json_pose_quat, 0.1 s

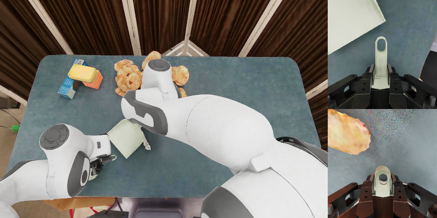R 498 92 65, -20 18 -96, -67 -74 0, 26. L 298 253 90, -6 -4 -100, -95 -31 7, 21. Camera 228 -1 863, 37 2 -93, 7 -100 0
{"right": {"position": [0.498, 0.092, 0.065], "rotation": [0.048, -0.926, 0.354, 0.124], "gripper": 0.026}, "left": {"position": [0.298, 0.253, 0.090], "rotation": [0.032, 0.809, -0.587, -0.011], "gripper": 0.021}}

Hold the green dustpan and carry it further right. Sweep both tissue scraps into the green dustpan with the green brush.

{"right": {"position": [0.479, 0.047, 0.075], "rotation": [0.044, -0.915, 0.386, 0.110], "gripper": 0.000}, "left": {"position": [0.310, 0.247, 0.107], "rotation": [0.073, 0.793, -0.604, 0.027], "gripper": 0.000}}
